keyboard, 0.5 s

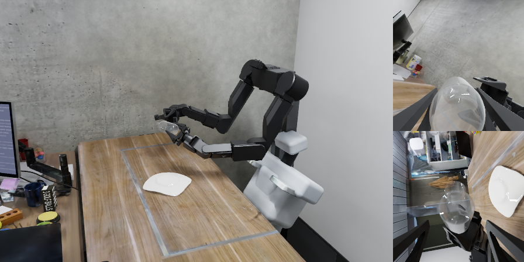R -159 617 1804, -19 12 -97, 11 99 10, 84. L -136 612 1725, -81 -43 41, 59 -55 59, 57. Camera 858, 0 34 94, 100 0 0

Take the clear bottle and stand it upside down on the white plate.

R> d6 r8 w70 k1 L> d1 f11 s31 k6 e1 l5 x5
